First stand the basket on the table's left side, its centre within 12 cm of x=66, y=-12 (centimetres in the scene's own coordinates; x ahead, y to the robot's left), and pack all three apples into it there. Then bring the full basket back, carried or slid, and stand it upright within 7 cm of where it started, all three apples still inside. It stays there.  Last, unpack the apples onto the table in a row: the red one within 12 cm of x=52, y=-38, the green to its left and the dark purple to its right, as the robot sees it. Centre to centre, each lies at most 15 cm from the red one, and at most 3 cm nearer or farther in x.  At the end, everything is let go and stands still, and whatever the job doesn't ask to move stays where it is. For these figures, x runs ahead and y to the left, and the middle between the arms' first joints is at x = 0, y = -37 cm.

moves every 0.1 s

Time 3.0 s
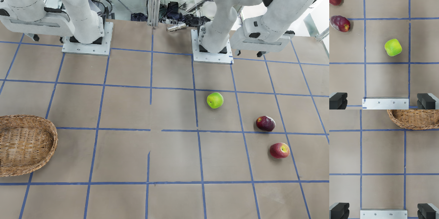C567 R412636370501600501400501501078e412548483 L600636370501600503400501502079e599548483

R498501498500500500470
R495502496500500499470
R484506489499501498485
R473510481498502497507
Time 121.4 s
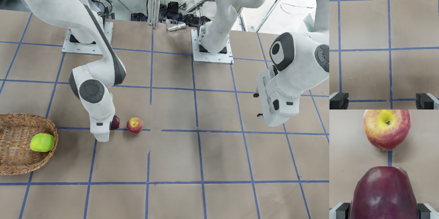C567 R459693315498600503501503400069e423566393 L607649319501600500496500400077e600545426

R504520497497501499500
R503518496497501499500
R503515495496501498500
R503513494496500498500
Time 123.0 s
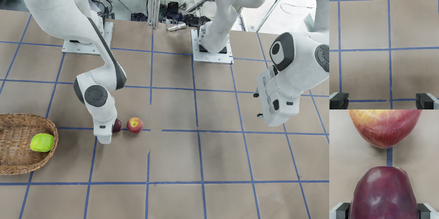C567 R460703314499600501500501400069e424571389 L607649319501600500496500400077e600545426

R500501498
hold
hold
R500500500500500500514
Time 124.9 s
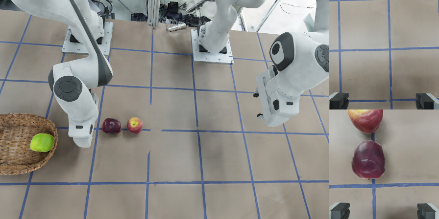C567 R445683305498600497498497400077e417562397 L607649319501600500496500400077e600545426

R453497501504499498500
R455497499504499498500
R455497498504498498500
R456497496504498498500
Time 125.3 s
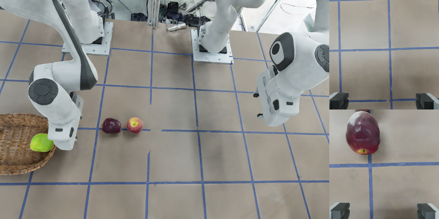C567 R430683303498600497497497400077e412562396 L607649319501600500496500400077e600545426

R456497493504499498500
R456497491503499498500
R459498490503499497500
R463499490504498497500
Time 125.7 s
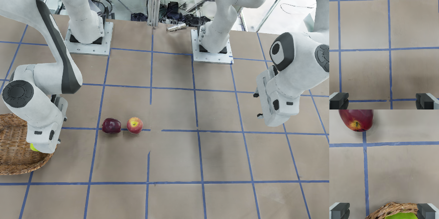C567 R416683300497600497496497400077e408563396 L607649319501600500496500400077e600545426

R468500491504498497500
R472500492504498497500
R477500493504498497500
R480499495504499497500
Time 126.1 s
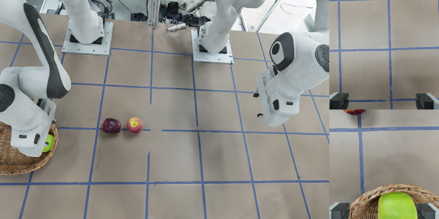C567 R406683297497600498496497400077e404564395 L607649319501600500496500400077e600545426

R482499495504499497500
R483499496503498497500
R483499496503498497500
R483499496503498496500
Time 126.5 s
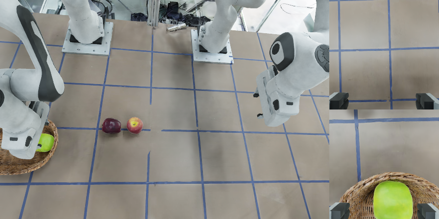C567 R401683295496600497496497400077e403566394 L607649319501600500496500400077e600545426

R483499496504498496500
R483499496504499496500
R485499496503499497500
R487499497503498497500
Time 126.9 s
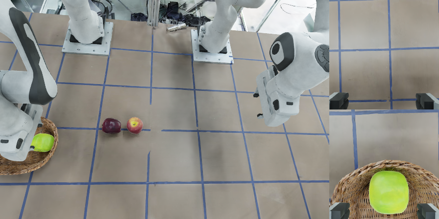C567 R395683294497600498495498400077e401567393 L607649319501600500496500400077e600545426

R489499498503498497500
R491498498503498496500
R491498499503498496500
R492498499503498496500
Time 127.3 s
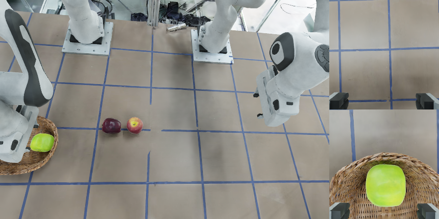C567 R392683292496600498495497400077e399568392 L607649319501600500496500400077e600545426

R492498499503498496500
R492498499503498496500
R495498500503498497500
R497498501504498497500
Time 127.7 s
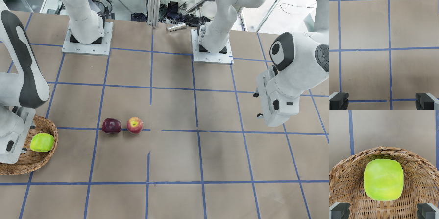C567 R390683292497600498495497400077e399568392 L607649319501600500496500400077e600545426

R500498502504498497500
R501498502503498496500
R501498502503498496500
R501498502503498496500
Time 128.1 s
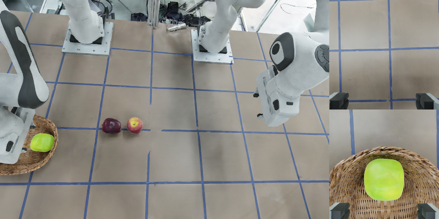C567 R389683292497600499496499400077e398568392 L607649319501600500496500400077e600545426

R500498501502499497500
hold
hold
hold
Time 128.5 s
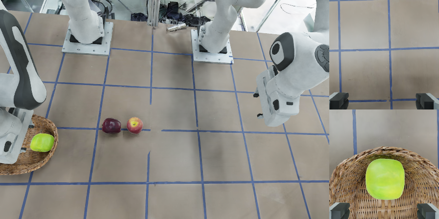C567 R389683292499600500496500400077e398569392 L607649319501600500496500400077e600545426

R502501500
hold
hold
hold
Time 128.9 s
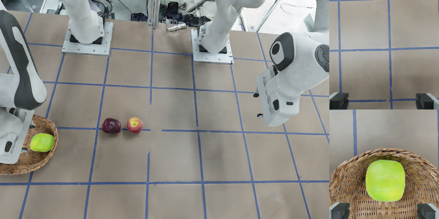C567 R390683292500600500497500400077e398569391 L607649319501600500496500400077e600545426

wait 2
R500505498500498500500
R500511495500496500500
R499517494500495500500
R499520494500495501500
R498522495500496501500
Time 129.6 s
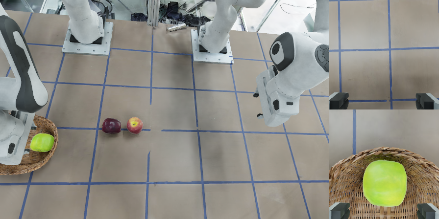C567 R390687292501600502500502400077e397571390 L607649319501600500496500400077e600545426

R498522495499497501500
R499521495498498502500
R500521495497498502500
R502518496497498502500
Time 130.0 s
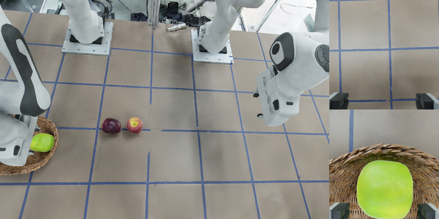C567 R390693292502600503500503400077e397574387 L607649319501600500496500400077e600545426

R504515497497498502500
R506510497497498503500
R507507497497498503500
R506504497498499503500
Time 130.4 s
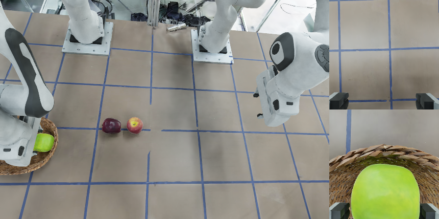C567 R392696292503600503501503400077e397576386 L607649319501600500496500400077e600545426

R507503498498499503500
R507502498497499503500
R509502498497500503500
R510503499497500503500
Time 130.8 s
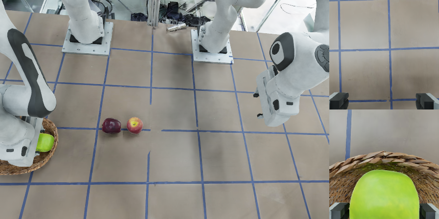C567 R394696291503600503502502400077e397576386 L607649319501600500496500400077e600545426

R507503499498500503500
R505503500498501503500
R502502500498501504500
R501502500498501504500
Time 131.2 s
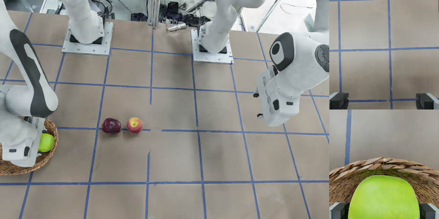C567 R395697291503600503503503400077e398576385 L607649319501600500496500400077e600545426

R500501499497501504500
R500501499497501503500
R500502500498501503500
R500502502
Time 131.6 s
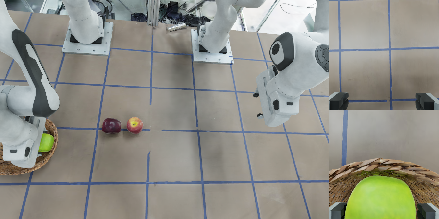C567 R396697291501600501502501400077e398576385 L607649319501600500496500400077e600545426

R499501503
R499500503
R499499502
R499498501
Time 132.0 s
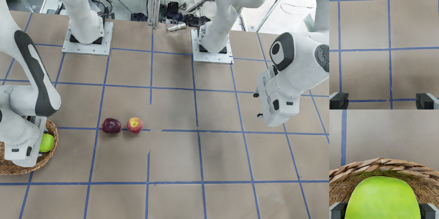C567 R396698291500600501501501400077e399576385 L607649319501600500496500400077e600545426

R499497501
R500497501
R500497501
R500497501500499500495
R500497501500499500495
R500498501500500500493
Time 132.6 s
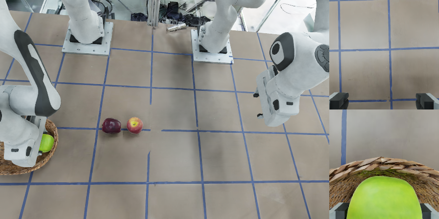C567 R395697291499600500502500400070e399576385 L607649319501600500496500400077e600545426

R500498501500500500493
R500499501500500500495
R500499501500500500493
R500499501500500500493
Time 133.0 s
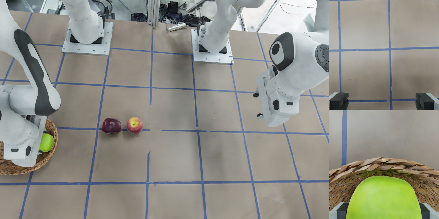C567 R395697291499600500502500400067e399576385 L607649319501600500496500400077e600545426

R500500500500500500495
R500500500500500500506
R500496500
R500492500
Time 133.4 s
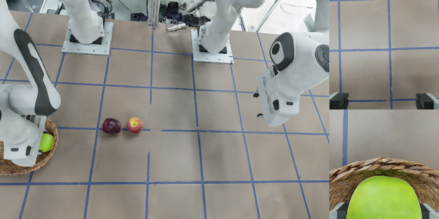C567 R395697291499600500502500400067e399575386 L607649319501600500496500400077e600545426

R502472500
R504453501
R516442505
R529438510
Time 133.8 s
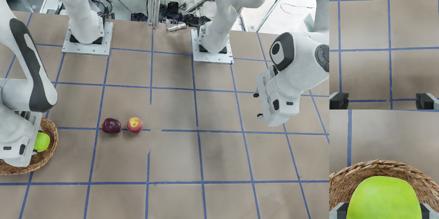C567 R396685290498600498502498400067e400570390 L607649319501600500496500400077e600545426

R541451514503500498500
R548467517503501498500
R550484518503501498500
R550495518503502498500
